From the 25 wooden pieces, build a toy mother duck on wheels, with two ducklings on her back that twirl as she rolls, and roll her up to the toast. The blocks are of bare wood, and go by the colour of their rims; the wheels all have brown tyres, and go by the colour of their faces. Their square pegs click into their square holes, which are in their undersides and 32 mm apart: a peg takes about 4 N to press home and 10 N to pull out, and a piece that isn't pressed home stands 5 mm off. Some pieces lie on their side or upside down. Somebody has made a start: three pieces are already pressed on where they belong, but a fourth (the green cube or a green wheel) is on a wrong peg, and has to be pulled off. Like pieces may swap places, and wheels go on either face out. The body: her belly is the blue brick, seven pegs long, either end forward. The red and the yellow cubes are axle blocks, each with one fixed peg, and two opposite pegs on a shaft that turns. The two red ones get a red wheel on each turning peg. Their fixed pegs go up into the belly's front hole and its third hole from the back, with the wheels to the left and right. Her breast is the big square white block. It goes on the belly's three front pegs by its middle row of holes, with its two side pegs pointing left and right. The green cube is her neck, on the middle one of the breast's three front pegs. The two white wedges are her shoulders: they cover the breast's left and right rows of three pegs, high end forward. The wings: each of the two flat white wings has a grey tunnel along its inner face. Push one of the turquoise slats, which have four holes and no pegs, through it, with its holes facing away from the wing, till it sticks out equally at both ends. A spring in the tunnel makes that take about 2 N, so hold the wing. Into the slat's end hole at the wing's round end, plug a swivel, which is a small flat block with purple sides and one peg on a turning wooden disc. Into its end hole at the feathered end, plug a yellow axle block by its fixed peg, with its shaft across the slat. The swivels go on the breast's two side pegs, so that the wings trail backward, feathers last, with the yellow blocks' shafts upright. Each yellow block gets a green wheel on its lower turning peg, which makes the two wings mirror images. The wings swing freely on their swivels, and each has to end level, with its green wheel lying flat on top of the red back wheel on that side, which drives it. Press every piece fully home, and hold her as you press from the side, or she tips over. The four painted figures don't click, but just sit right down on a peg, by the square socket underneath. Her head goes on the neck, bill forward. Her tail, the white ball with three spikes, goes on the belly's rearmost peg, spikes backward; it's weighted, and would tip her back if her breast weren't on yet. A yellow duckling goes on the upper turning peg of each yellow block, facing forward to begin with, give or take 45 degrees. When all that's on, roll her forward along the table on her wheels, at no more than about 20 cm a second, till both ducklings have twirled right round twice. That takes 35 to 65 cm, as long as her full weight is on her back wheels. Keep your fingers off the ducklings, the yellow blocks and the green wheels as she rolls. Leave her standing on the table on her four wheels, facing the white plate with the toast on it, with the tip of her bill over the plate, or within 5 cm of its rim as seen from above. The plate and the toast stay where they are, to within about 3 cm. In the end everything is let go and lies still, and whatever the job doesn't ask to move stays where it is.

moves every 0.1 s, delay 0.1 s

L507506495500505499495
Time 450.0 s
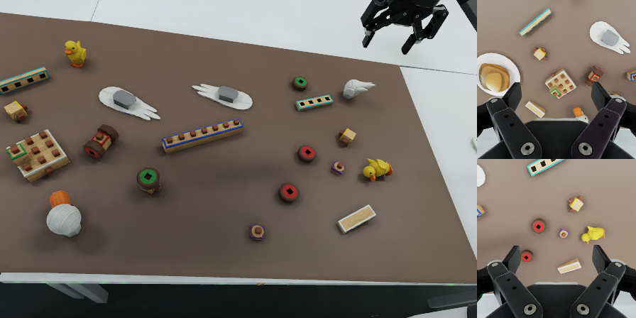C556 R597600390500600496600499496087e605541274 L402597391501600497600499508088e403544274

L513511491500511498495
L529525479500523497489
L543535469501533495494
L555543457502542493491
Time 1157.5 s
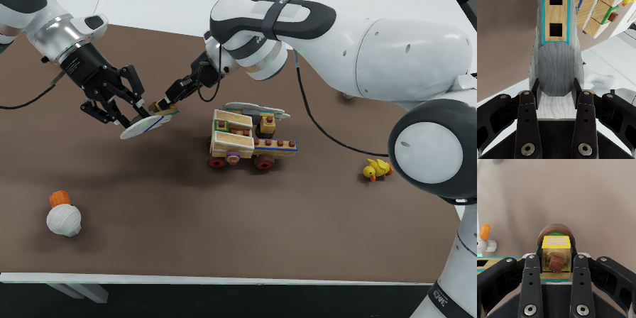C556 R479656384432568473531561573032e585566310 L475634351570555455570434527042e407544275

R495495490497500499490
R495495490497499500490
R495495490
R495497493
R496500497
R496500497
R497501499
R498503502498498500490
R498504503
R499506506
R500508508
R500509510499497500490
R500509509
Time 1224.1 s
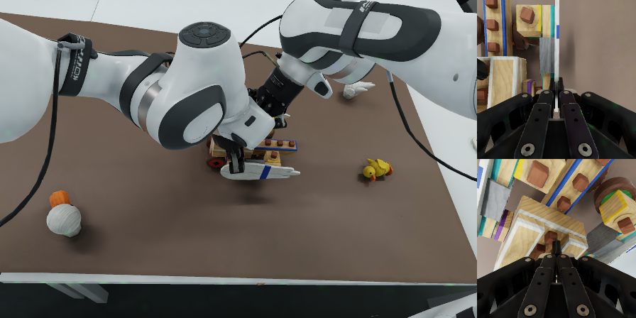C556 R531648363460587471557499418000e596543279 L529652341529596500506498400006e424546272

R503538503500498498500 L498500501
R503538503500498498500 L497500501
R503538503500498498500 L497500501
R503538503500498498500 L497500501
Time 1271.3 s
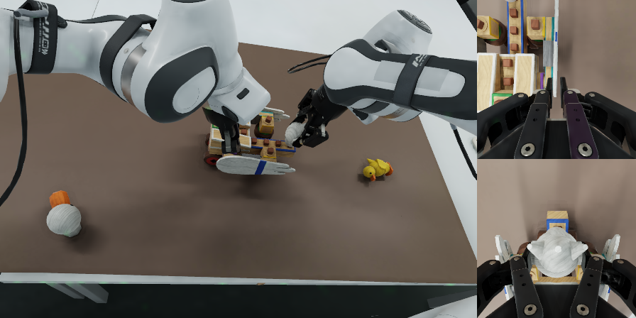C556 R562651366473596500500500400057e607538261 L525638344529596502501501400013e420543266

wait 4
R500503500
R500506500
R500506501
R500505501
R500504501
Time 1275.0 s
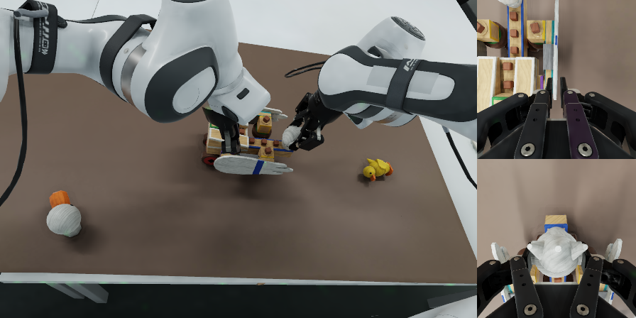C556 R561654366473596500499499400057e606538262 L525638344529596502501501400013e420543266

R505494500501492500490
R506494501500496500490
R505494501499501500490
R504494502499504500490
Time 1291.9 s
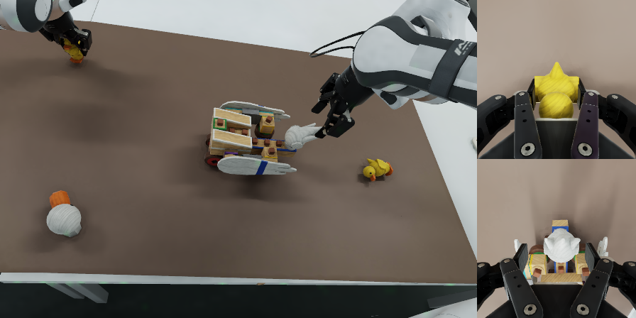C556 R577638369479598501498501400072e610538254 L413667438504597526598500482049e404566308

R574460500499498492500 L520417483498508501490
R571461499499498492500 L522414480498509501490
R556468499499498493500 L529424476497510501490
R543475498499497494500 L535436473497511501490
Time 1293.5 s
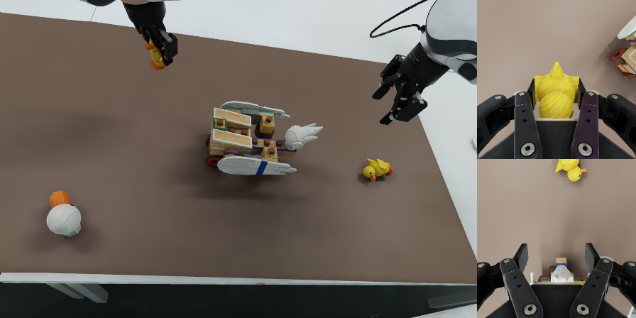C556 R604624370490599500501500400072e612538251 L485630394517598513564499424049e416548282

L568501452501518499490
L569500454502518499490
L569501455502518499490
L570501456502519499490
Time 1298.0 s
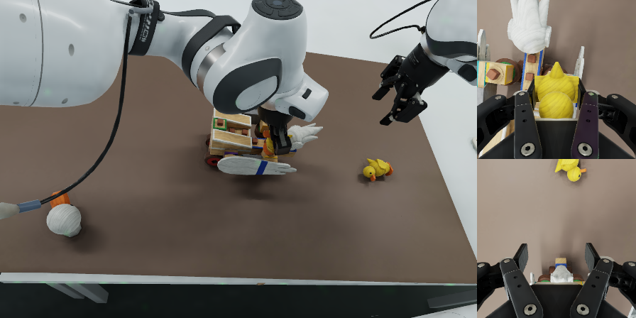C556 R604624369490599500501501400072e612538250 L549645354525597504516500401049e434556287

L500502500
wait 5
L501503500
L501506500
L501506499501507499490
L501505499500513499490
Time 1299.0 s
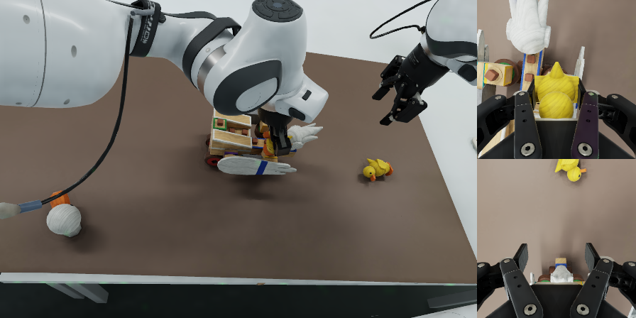C556 R604624369490599500501501400072e612538250 L550646354526597504516500401049e434557288

L500503500500511499490
L501503500499506499490
L500503501498495499490
L499503502498487499490
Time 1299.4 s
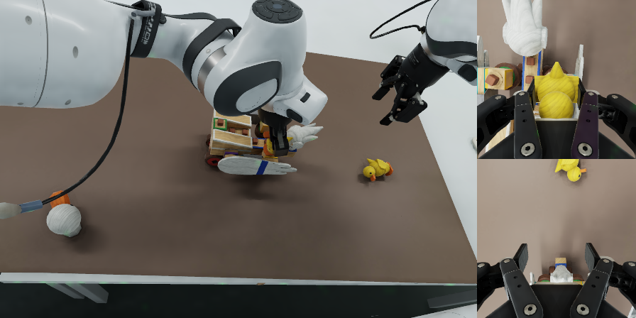C556 R604624369490599500501501400072e612538250 L550646354526597504510501400049e434557288

L498503502499484499490
L497503501500484499490
L497503499500493500490
L495503497501502500490
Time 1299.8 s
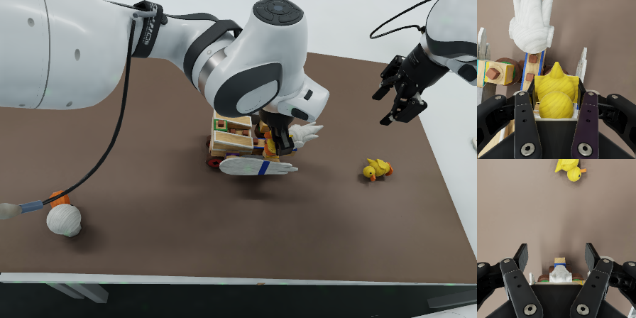C556 R604624369490599500501501400072e612538250 L551646355526596506524499403049e435557288

L494503496501512500490
L495503495501519500490
L495503495500515500490
L496503496498507500490
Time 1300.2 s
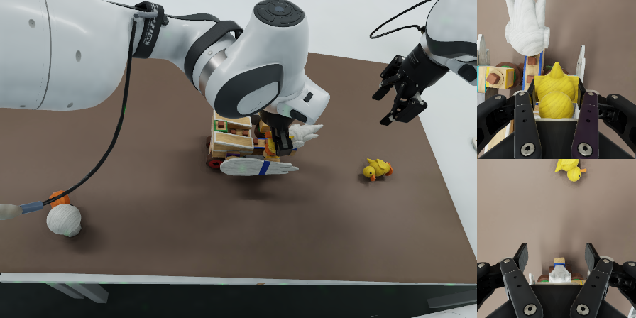C556 R604624369490599500501501400072e612538250 L551646354526596506513503401049e435557288

L495504497497500500490
L495504498497496500490
L495504498497496500490
L495504498497497500490
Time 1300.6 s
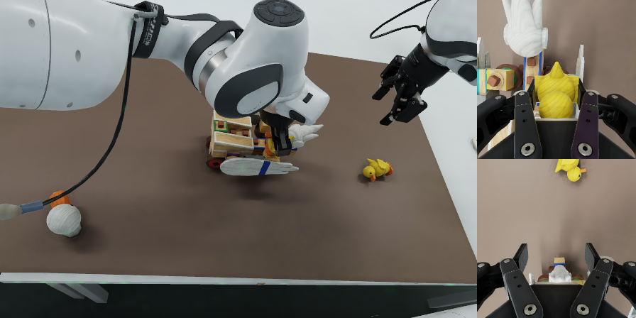C556 R604624369490599500501501400072e612538250 L551646354526596506514502401049e435557288

L495503498498498500490
L495503498
L495503498
L495503498
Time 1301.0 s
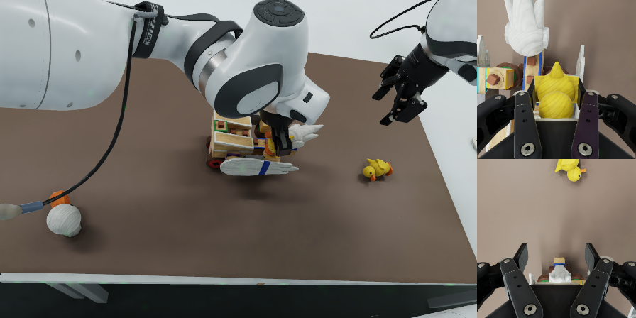C556 R604624369490599500501501400072e612538250 L551646354526596506515502401049e435557288

L495503498
L495503498
L495503497
L496503497
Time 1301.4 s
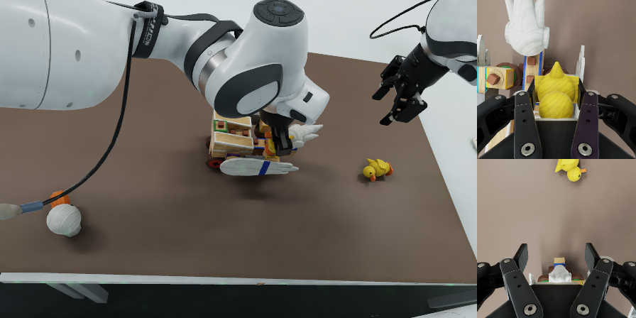C556 R604624369490599500501501400072e612538250 L551646354526596506516501401049e435557288

L496503498
L496503498
L496502498
L497502498
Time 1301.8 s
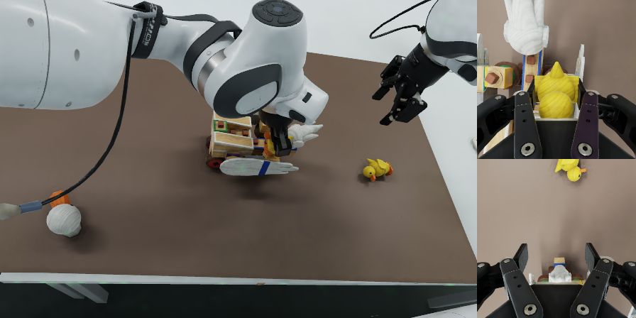C556 R604624369490599500501501400072e612538250 L549647354525597505516501401049e434557288

L500498499
L503494499
L503494499
L503494499
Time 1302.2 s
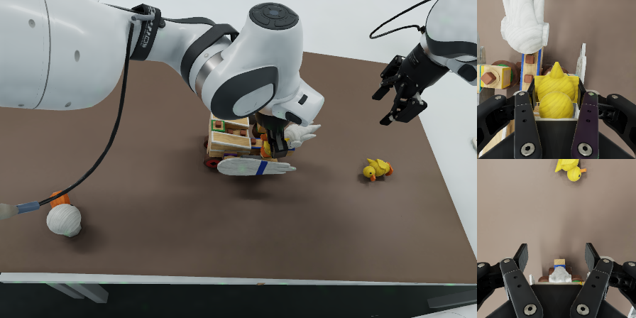C556 R604624369490599500501501400072e612538250 L549648354525597504517500401049e434557288

L503494499
L503494499
L503495499
L503497498500511499490
L503498497500522500490
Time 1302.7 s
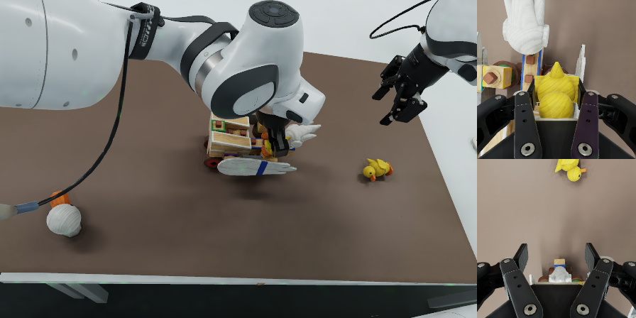C556 R604624369490599500501501400072e612538250 L549647354526596504514501401049e434557288

L503499499499515500490
L503500502498504500490
L503502504498486501490
L501504504498473501490
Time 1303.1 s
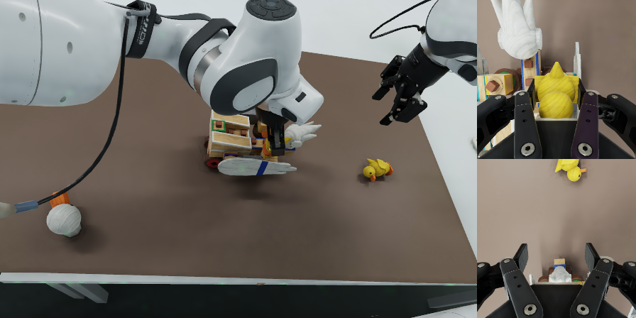C556 R604624369490599500501501400072e612538250 L549645354527596503506501400049e433556288

L500504504499472501490
L497504503501476502490
L496505500502496502490
L496505499503512502490
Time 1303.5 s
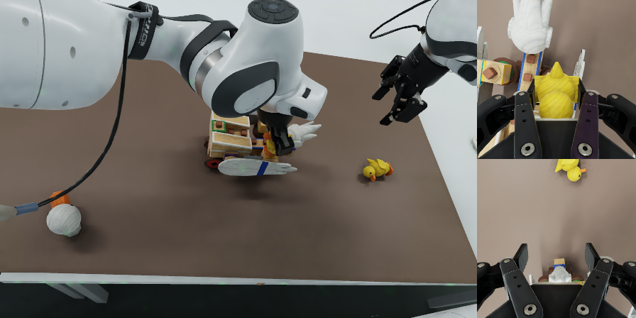C556 R604624369490599500501501400072e612538250 L550645353527596505527497404049e434556287

L497505498503524502490
L498505497502530502490
L500505498500519502490
L503506501499505501490
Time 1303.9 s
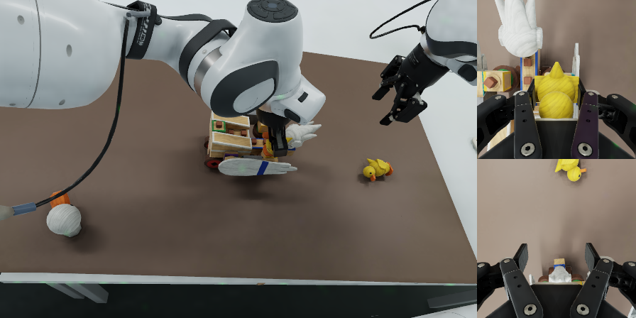C556 R604624369490599500501501400072e612538250 L549645353527596502504501400049e433556287

L505506504498486501490
L506506506498473500490
L505506506499477501490
L502506506501487501490
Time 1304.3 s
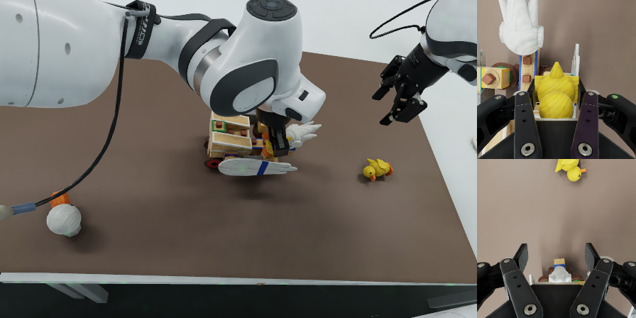C556 R604624369490599500501501400072e612538250 L550645353528596503520498402049e433556287

L499506505502500502490
L497506505503507502490
L497506505503507502490
L497506505502505502490
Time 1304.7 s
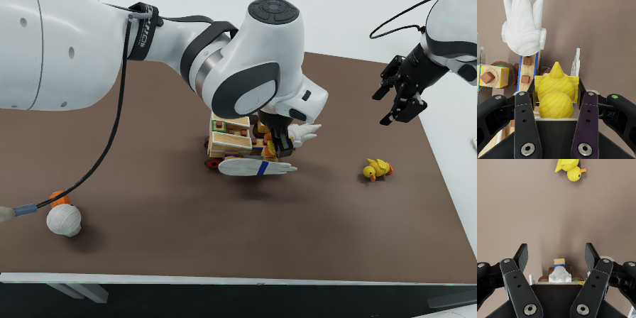C556 R604624369490599500501501400072e612538250 L550645353528596504518499402049e434556287

L497506504501503502490
L497506504
L498506504
L498506504
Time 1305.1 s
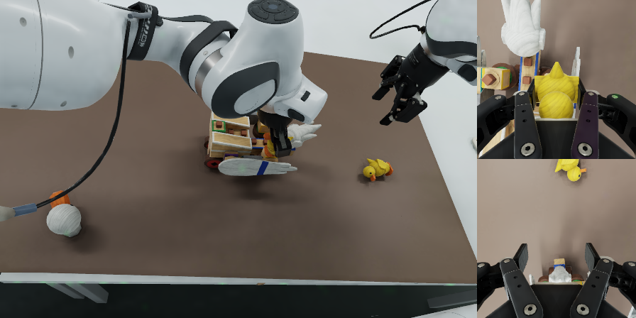C556 R604624369490599500501501400072e612538250 L550645353528596504516499401049e434556287

L498506503
L498506503
L498506503
L498506503
L498506503
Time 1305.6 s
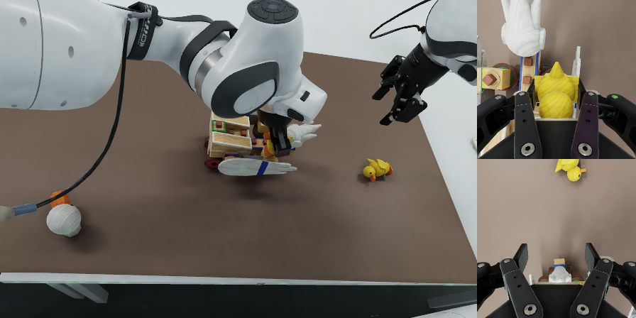C556 R604624369490599500501501400072e612538250 L550645353527596504516500401049e434556287

L499501503
L499496503
L500496503
L501496503
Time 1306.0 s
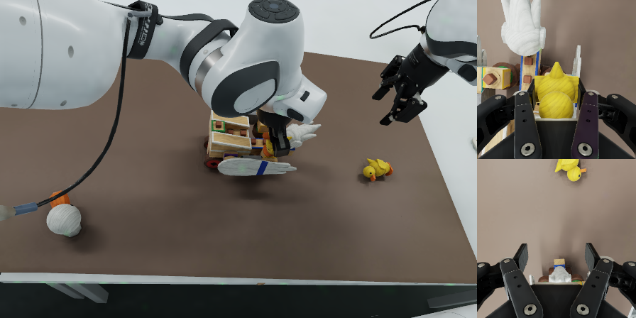C556 R604624369490599500501501400072e612538250 L549645353526596504516499401049e434556287

L502496502
L504495501
L504495501
L504495501
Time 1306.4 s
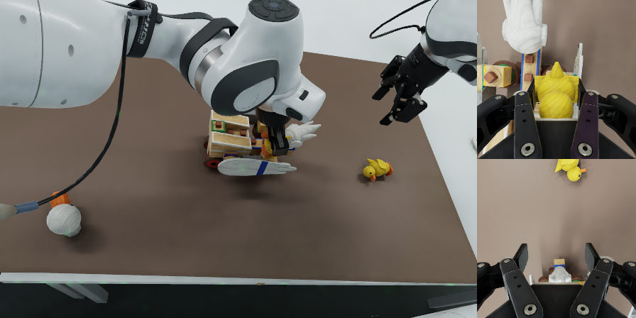C556 R604624369490599500501501400072e612538250 L549645354526597504516500401049e434556287

L503496500
L503498499
L501499499
hold
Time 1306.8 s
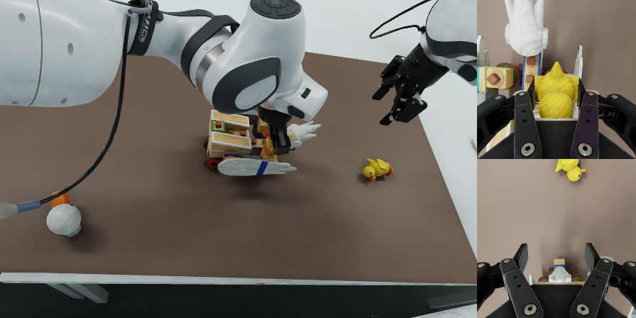C556 R604624369490599500501501400072e612538250 L549644354526596504515500401049e434556287

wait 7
L500501500500498500490
L499501500500496500490
L499502500500495499490
L499503500501494499490
L499503500501495499490
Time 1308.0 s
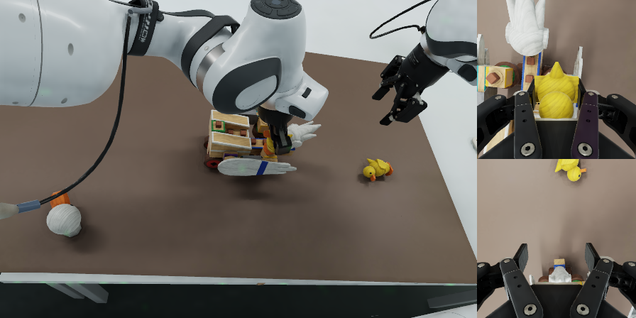C556 R604624369490599500501501400072e612538250 L549644354526596504519499402049e434556287

L499502500502497499490
L499502500
hold
hold
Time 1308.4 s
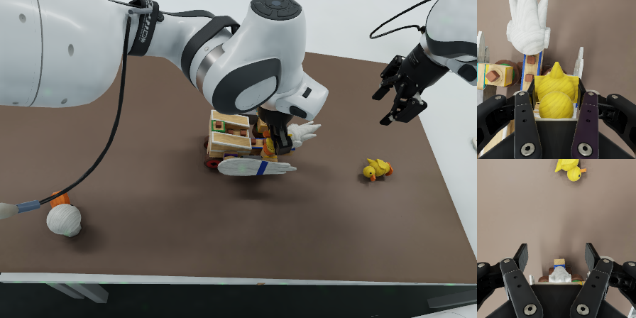C556 R604624369490599500501501400072e612538250 L550645354526596504521499402049e434556287

L498501500
L497500500
L497499500
L497499500
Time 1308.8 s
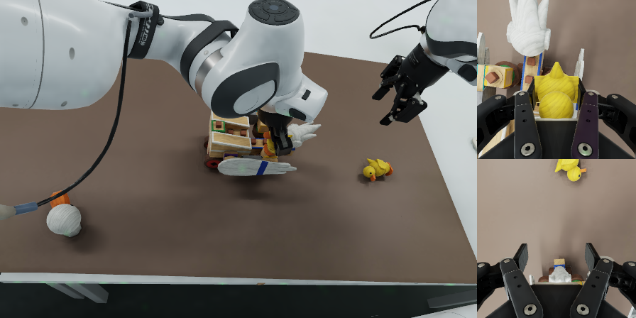C556 R604624369490599500501501400072e612538250 L550645354527596506521500402049e434556287

L497499500
L497499500
L499498499
hold
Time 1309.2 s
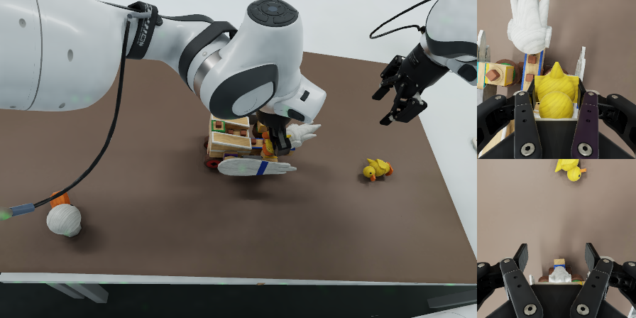C556 R604624369490599500501500400072e612538250 L549645354527596506521501402049e434556286

hold
hold
hold
L500504500
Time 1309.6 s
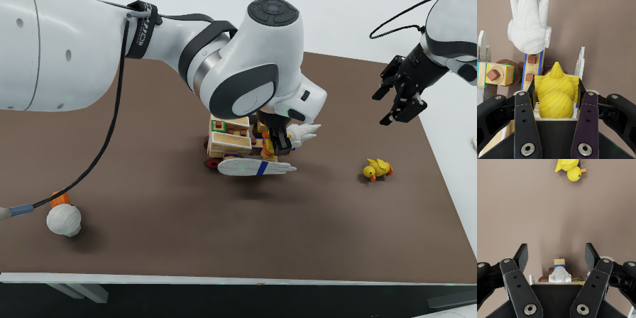C556 R604624369490599500501500400072e612538250 L549645354527596507521501402049e433555286

L500507500
L501507500499506500490
L502505500499513500490
L503504501499511500490
L504504502498506500490
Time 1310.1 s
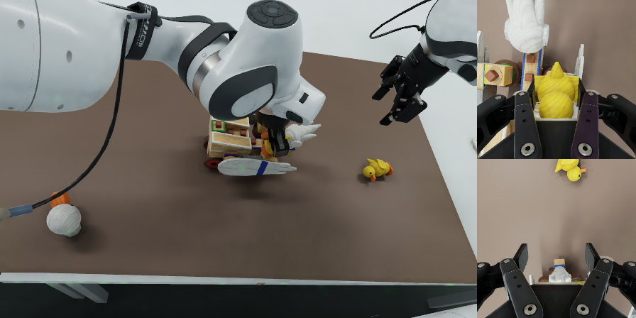C556 R604624369490599500501500400072e612538250 L549646354526596506516502401049e433555286

L503504503497496500490
L502504504497488499490
L501504503498484499490
L500504503499484500490
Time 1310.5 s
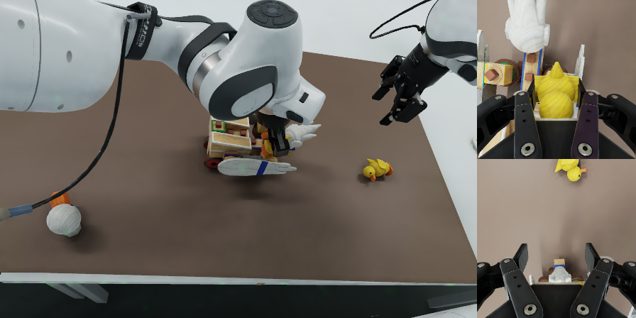C556 R604624369490599500501500400072e612538250 L549646354526596507524500403049e434555286

L500503501499494500490
L499503499500503500490
L499503498500513500490
L500503497500520500490
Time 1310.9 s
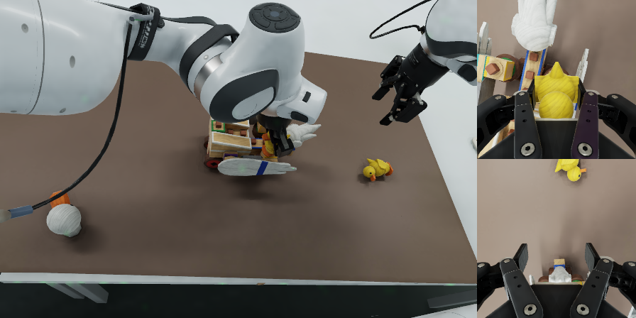C556 R604624369490599500501500400072e612538250 L549646354526596508528501404049e434555286

L501503498499516500490
L501503498497508500490
L501503499496500499490
L501503500496496499490
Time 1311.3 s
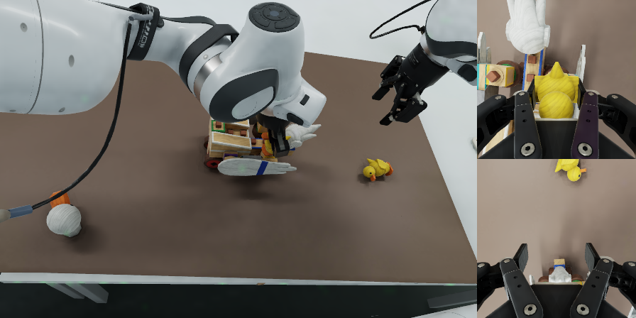C556 R604624369490599500501500400072e612538250 L549646354526596508518503402049e434555286

L501503500496496499490
L501503500496498499490
L501503500497499499490
L501503500497500499490
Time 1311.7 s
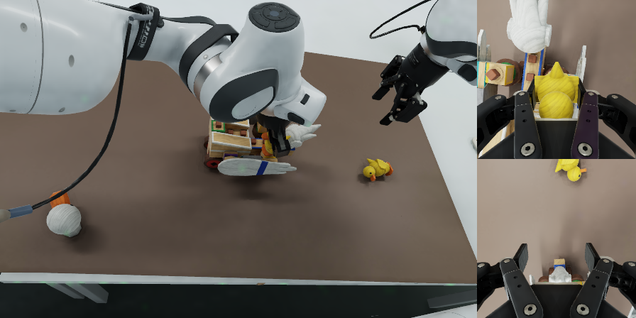C556 R604624369490599500501501400072e612538250 L549646354526596508521503402049e434555286

L501503500497500499490
L501503500497500499490
L502503499
L502503499
L502503499
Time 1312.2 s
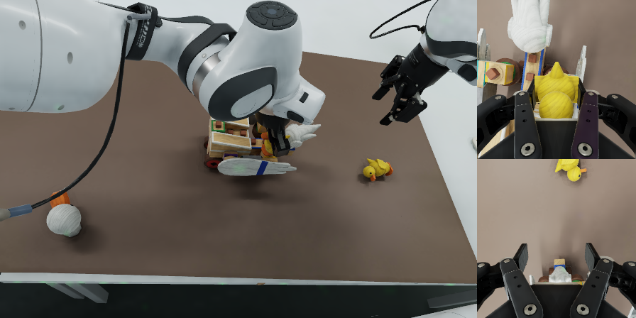C556 R604624369490599500501500400072e612538250 L549646354527596507522501402049e433555286

L502503499
L502503499
L502503499
L501503499
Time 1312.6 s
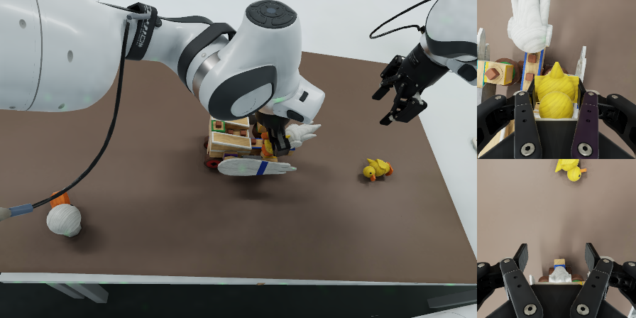C556 R604624369490599500501500400072e612538250 L549646354527596506522500402049e434556287

L501502499
hold
L501494501
L501494500
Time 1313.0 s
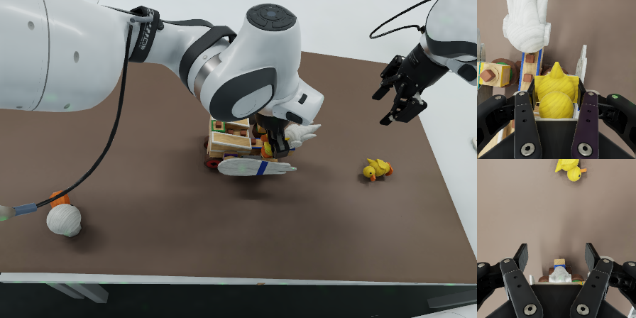C556 R604624369490599500501500400072e612538250 L549648354526596505521499402049e434556287

L501494500
L501494500
L500495500
L500495500
L500496499
L500496499
L500496499
L499497499
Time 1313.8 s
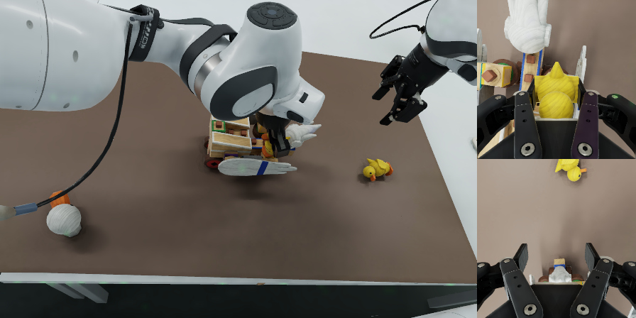C556 R604624369490599500501500400072e612538250 L549647354527596505521500402049e434556287

L499499499
L499504499
L499507500
L499510500
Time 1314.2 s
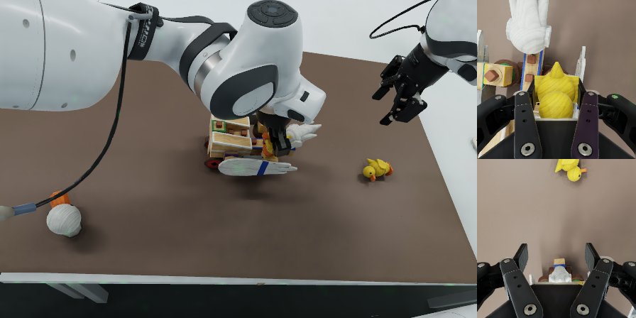C556 R604624369490599500501500400072e612538250 L549646354527596506521500402049e434556287

L500513500
L500513500
L500512500
L500512501
L500512501
L500512501
L500512501
L500511501
L500508501
